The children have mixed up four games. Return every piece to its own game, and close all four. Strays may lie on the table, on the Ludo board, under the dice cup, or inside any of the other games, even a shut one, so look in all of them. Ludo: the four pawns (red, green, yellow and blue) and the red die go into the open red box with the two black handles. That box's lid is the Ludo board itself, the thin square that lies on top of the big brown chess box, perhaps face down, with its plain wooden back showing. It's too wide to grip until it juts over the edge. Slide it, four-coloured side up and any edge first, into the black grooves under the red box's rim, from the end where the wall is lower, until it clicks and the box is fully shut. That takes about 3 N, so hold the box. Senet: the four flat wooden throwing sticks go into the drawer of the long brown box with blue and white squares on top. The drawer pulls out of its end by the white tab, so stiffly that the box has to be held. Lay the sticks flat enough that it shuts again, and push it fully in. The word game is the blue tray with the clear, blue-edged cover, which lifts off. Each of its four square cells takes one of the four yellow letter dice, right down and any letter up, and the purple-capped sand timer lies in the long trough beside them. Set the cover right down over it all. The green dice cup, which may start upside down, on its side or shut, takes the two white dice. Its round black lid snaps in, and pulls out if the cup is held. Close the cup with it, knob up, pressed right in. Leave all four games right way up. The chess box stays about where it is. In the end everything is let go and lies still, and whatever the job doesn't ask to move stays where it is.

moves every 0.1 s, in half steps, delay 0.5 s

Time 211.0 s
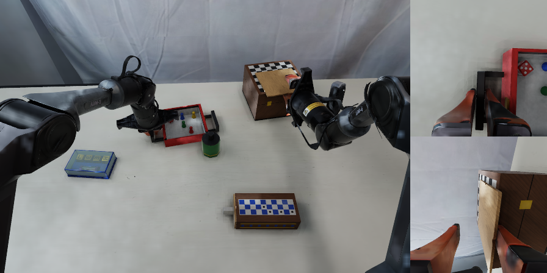C547 R553618405477515596503599485034 L456647387494594533598499522010

hold
hold
hold
hold
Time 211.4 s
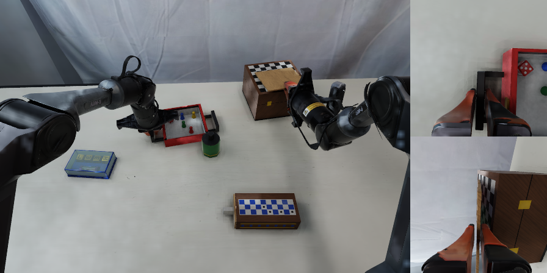C547 R553618404477515596504599485004 L456647387494594533598499522010

hold
R502464493 L499466496
R502428487 L499432493
R494412473502498487497 L492408466499488493491
R488416459505494476497 L494390447500480486491
R483454456505492465497 L493412429499470482491
R480486456505490459497 L492444419495466483491
R480502464504492463497 L495470431493470484491
R480504464504492463497 L496482429492470486491
R481500463505490462497 L498484425492470486491
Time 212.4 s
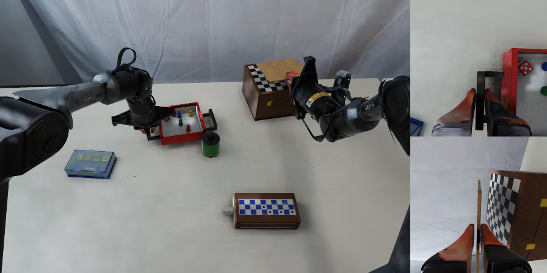C547 R552607403477515596506599486004 L455640383492595531597500524010

R485498467505492468497 L499486435493474487491
R485500467507492466497 L500490434492472488491
R483502464508492465497 L502494426490470487491
R484500468508492468497 L503494434492474488491
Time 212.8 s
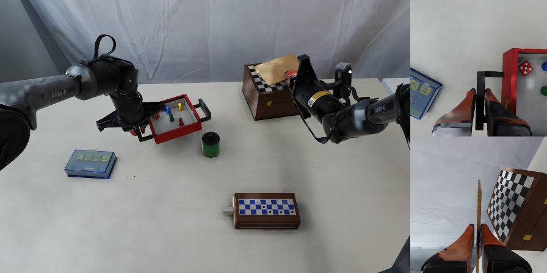C547 R549605397474517595526596489004 L452631371494596527591495541010

R484498468508492468497 L502500432490474490491
R484494466511492465497 L501506428489472491491
R488494470511492471497 L503506436490474493491
R484496466512490466497 L502516438487474495491
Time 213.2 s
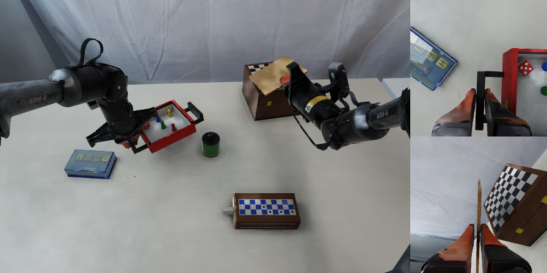C547 R545606391472520594544589494004 L449630359494598520583493556010

R480494461514488462497 L502526435483474497491
R476494457517486457497 L504518455487482498491
R474494455518484455497 L508506476493492498491
R476494457518484455497 L511496495
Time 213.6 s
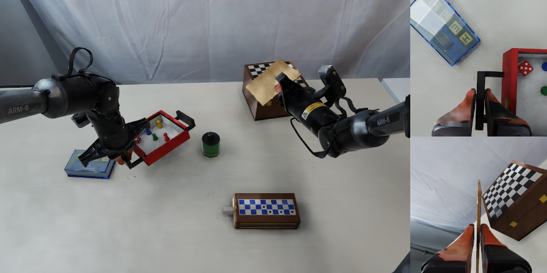C547 R542607386470523592561580500004 L448632347495599513573495568010

R476494457518484455497 L511494497
R476494457518484455497 L511494497
R477494456521484455497 L511494497
R479494457521484455497 L508494500
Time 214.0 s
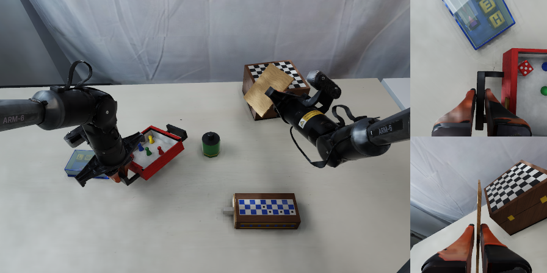C547 R538609380467525591576564509004 L447635338494600505564500577010

R479494457522484457497 L506494500
R477494458521482458497 L504496502
R477494458521482458497 L503496503
R479496457522482460497 L501498504
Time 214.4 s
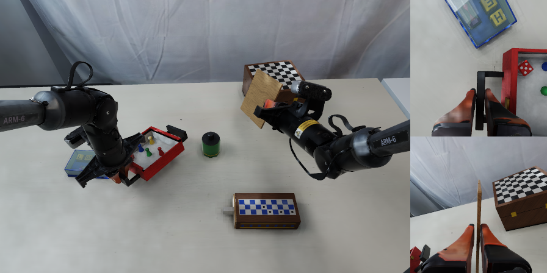C547 R533610373464528589588542523004 L447635338494600504564501577010

R477498456524482458497 L500498503
R479496457524482458497
R478494460525482460497
R478494460524482461497
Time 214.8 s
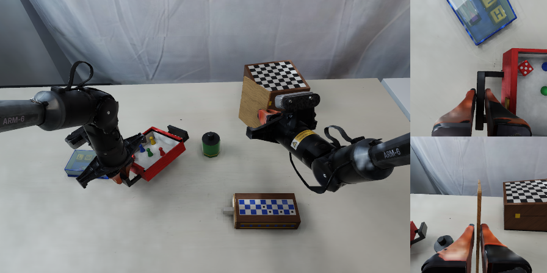C547 R529611366460529587592516537004 L448635337495600504564500577010

R480496458524480461497
R480496458525480462497
R480498458527480461497
R479498457528480463497
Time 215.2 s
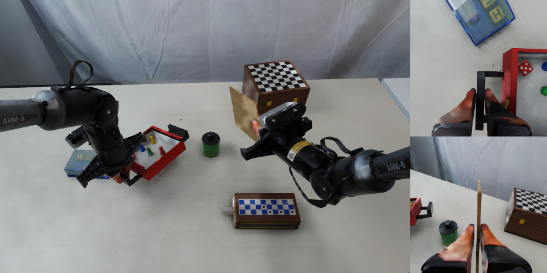C547 R525613359456530585587489548004 L448635338495600504564500577010

R480496458528480463497
R481496460528480465497
R480498461528480465497
R480498461528480465497
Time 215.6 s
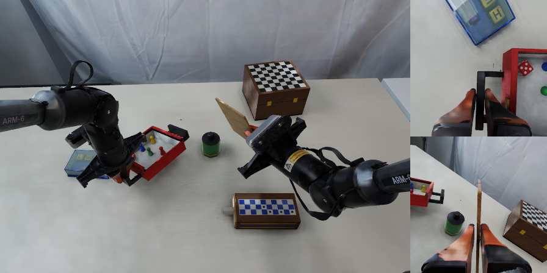C547 R521613353452530582574464557004 L448635338495600504564500577010

R480496461529478467497
R483496461529478467497
R481496460531478468497
R480498458531478468497
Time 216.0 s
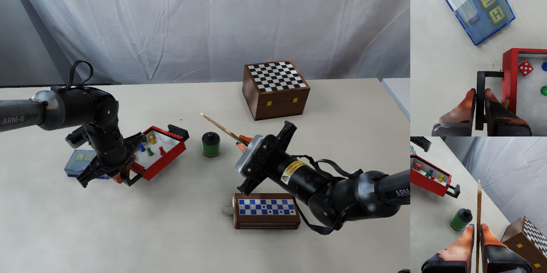C547 R516614346447530579555442560004 L448635338495600504564500577010

R481498460531478468497
R481498463532478470497
R481498463532478470497
R481498463533478471497
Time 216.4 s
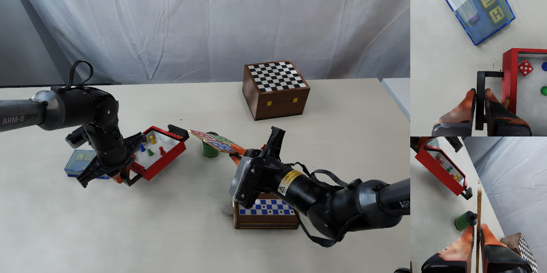C547 R512615340442531576533424556004 L448635338495600504564500577010

R484498463533478471497
R481498466533478474497
R481500471530480477497
R486498480523486484497
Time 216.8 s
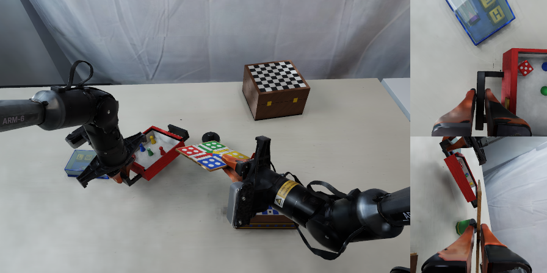C547 R508615334436530571509412546004 L448635338495600504564500577010

R489502494514494489497
R490508504509498495497
R488506511
R485500514504500502497
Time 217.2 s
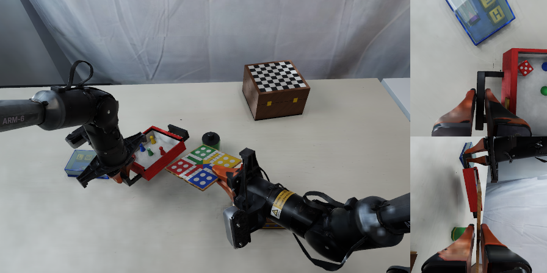C547 R503616328431530566487405529004 L448635338495600504564500577010

R485496514504500502497
R485496514
R488498511506500500497
R491496508
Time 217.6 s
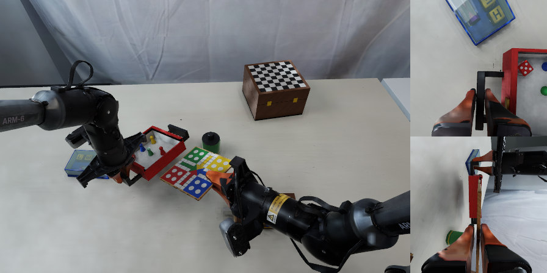C547 R501617326429530564478405520004 L448635338495600504564500577010

R497494506
R500494506
R500494506
R500494506
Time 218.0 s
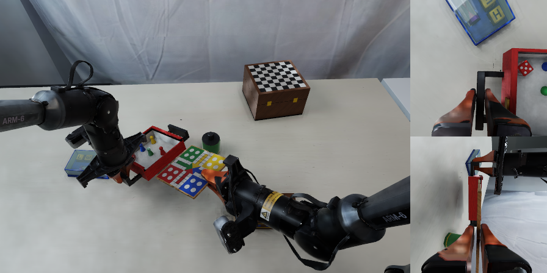C547 R499617328429530564477405519004 L448635338495600504564500577010

R500494506
R501496504
hold
hold
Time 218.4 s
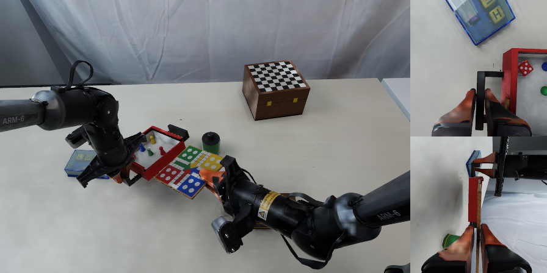C547 R498618328428530563476405518004 L448635338495600504564500577010

hold
hold
L506498495501498499491
L510498488503496497491
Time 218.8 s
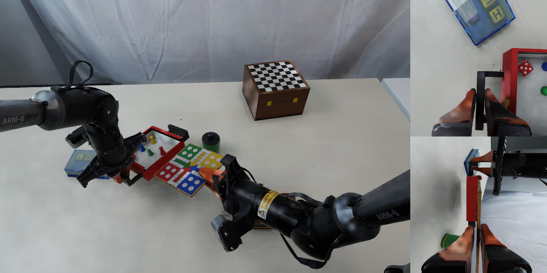C547 R498617329429528564477404517004 L448635338495600504564500577010

L513498485502496496491
L510502485
L512504486
L512502486
L513500485
L510500488
L507504490
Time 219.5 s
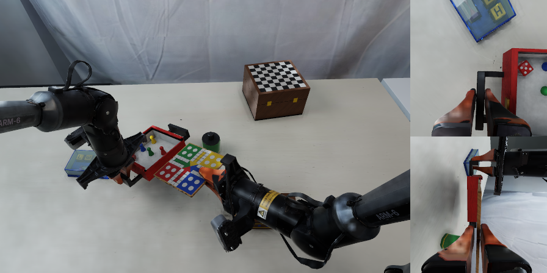C547 R498617329429528564478404517004 L449634336496600505563499578010

L503504492
L502506493
L500506494
L500506494
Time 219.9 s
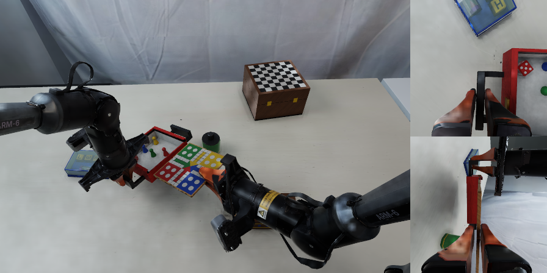C547 R498617329429528564478404517004 L451633335496600505563498578010

L499504496
hold
hold
hold
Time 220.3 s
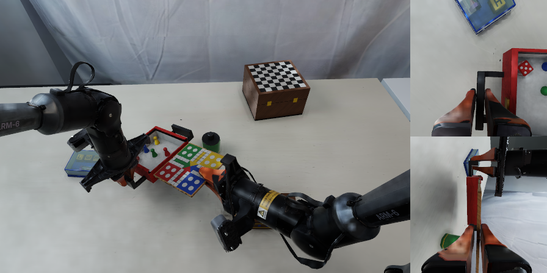C547 R498617329429528564478404517004 L452633335496600506563498578010

hold
L506500497
L510498496
L514496492
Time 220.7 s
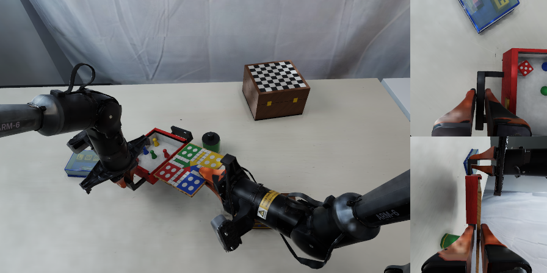C547 R498617329429528564478404517004 L452633334496600505562499578010

L517494489
L516494488
L513494488
L509494489
L509494489
L510494488
L510494488
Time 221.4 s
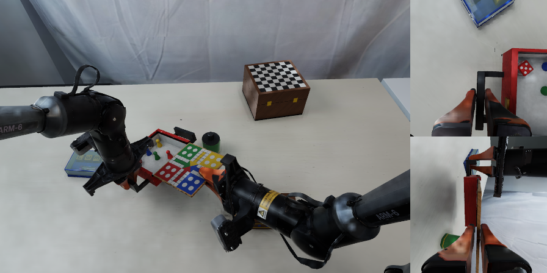C547 R498617329429528564478404517004 L454633332496600505562498578010

L509496492
L502496496
hold
hold
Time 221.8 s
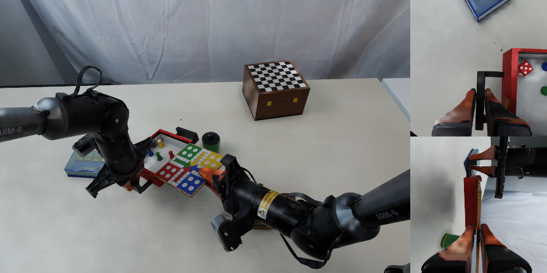C547 R498617329429528564477404517004 L456632331497600505562498579010

R487504510
R477508519
R468508527
R465510530
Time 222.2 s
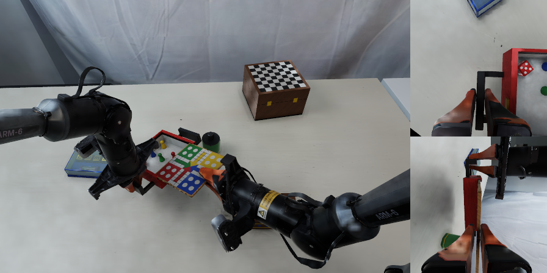C547 R498617329429528564477404517004 L457632330497600506562498579010

R467510529
R471508527499498501497
R481506524499494501497
R487506521497492503497
R490506521497490503497
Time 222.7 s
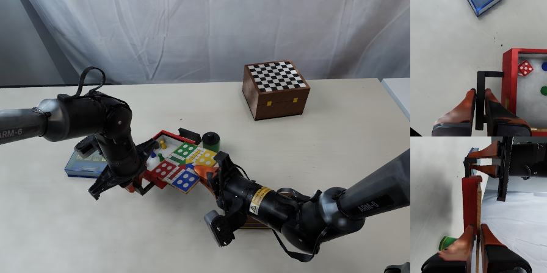C547 R494618332429529564477404517004 L457632330497600505562498578010

R490506521497490503497
R487508521499494501497 L506500500500506500491
R484508521497496500497 L509500497500508500491
R480508519499502499497 L510500496499508499491
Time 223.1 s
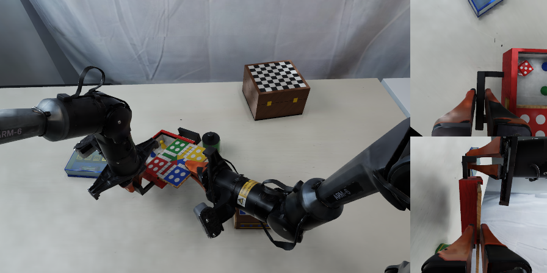C547 R490620336427528563478404517004 L457632330496600505561498579010

R478508518500506497497 L514500495499508499491
R481510515500508497497 L519500493500510497491
R484508515500508497497 L519502493500508497491
R487508515501506499497 L509502495
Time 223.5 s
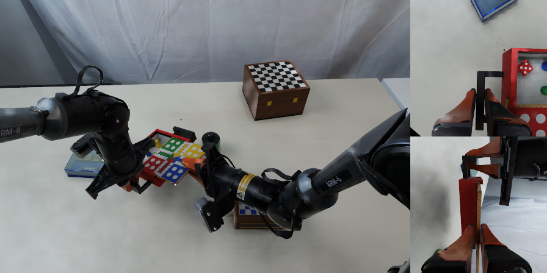C547 R488620338424528559478404517004 L455632331495600505558499581010

R484506515501506499497
R484506515501506499497
R490504512
R494502508
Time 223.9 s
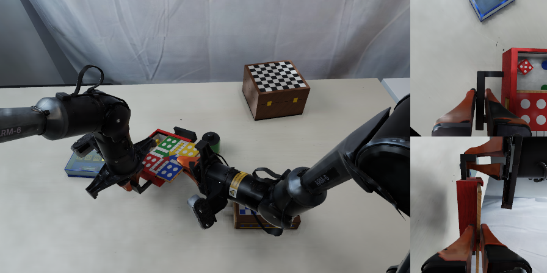C547 R485621340425528560478404518004 L456632330495600505560499580010

R497500506
R497500506
R498500507
R498500507
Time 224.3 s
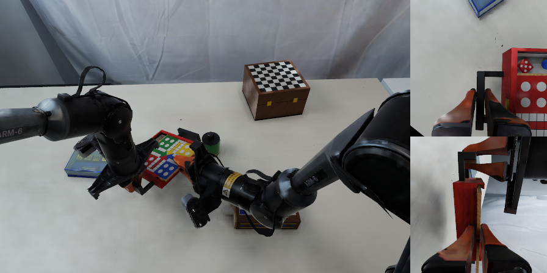C547 R483623341427528562479404518004 L457632330496600505562499578010

R498498504
hold
hold
hold
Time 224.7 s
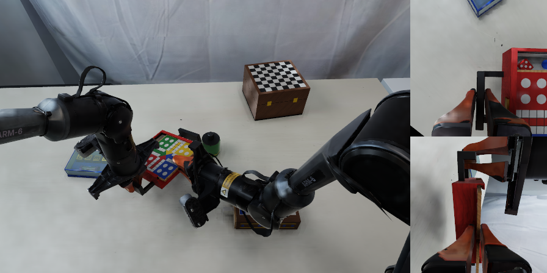C547 R483623341427528562479404518004 L457632330496600505562498578010

hold
hold
R500500500501500499514
R500500500501500499510
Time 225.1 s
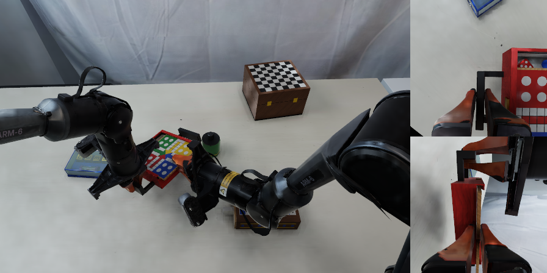C547 R482623342427528563478404518004 L457632330496600505562498578010

R500500500500500500505
hold
R501502499
hold
L493502507
L487502512
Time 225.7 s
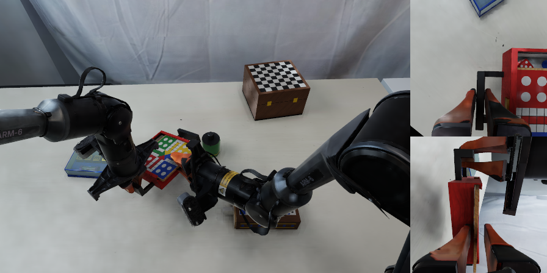C547 R482622342427528563478404517014 L457632330496600505561499579010

L485504514
L483504516
L484506518
L484508518
L487508518
L491506514
L495504510
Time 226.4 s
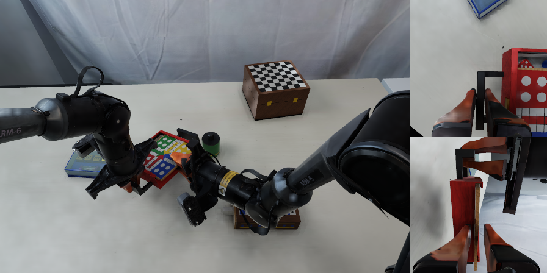C547 R482622342427528563478404517013 L456632330496600505562499578010

L497504508
L497504508
L497504508
L498502507
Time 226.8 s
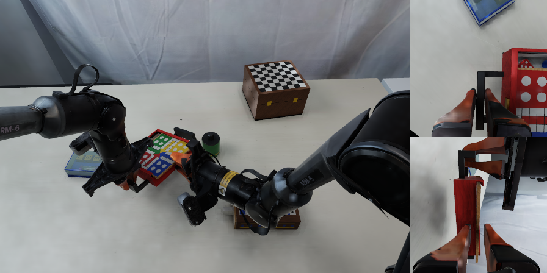C547 R482622342427528563478404518013 L454632332496600505562499578010

L500502506
hold
hold
hold
hold
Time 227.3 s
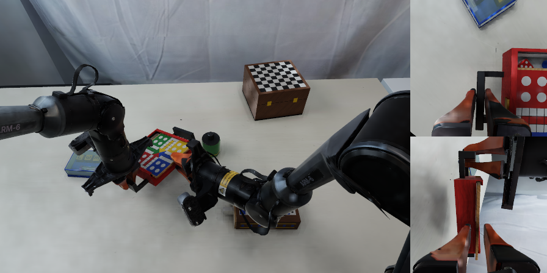C547 R482623342427528563478404518013 L453633332496600505562499579010

hold
R501500499500500500487
R501502499500500500487
hold
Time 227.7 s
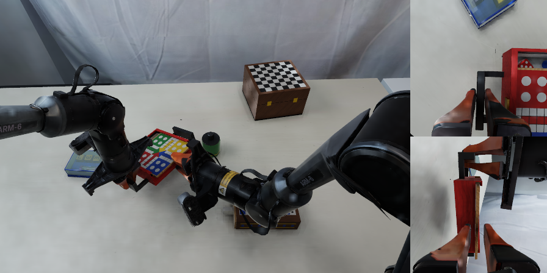C547 R482623342428528563478404518013 L453633333496600505562499579010

hold
hold
hold
L509496492
L517492484
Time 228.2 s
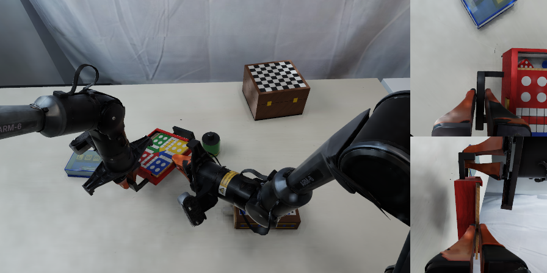C547 R482623342428528563478404518000 L453633333496600505562498579010

L522492479
L523490478
L522488477
L520486478
R497496500 L522486479
L519486479
L519486479
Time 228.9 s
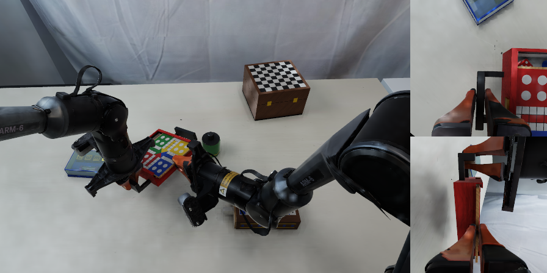C547 R482623342428529563478404518000 L455633332496600505561498579010

L518486481
L515488483
L515488486499508499491
L515490486499508499491
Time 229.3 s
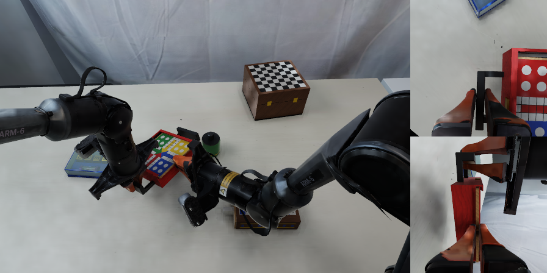C547 R482623342428529563478404518000 L458632330496600506560498580010

L515490486500508500491
L514490489500510500491
L514490489499508499491
L514490489500510497491
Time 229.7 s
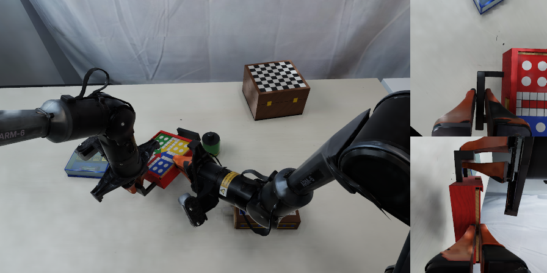C547 R482623342428528563478404518000 L458632329496600505558498581010

L513492490500508497491
L514494492500508497491
L513496490500510497491
L513494490500510497491
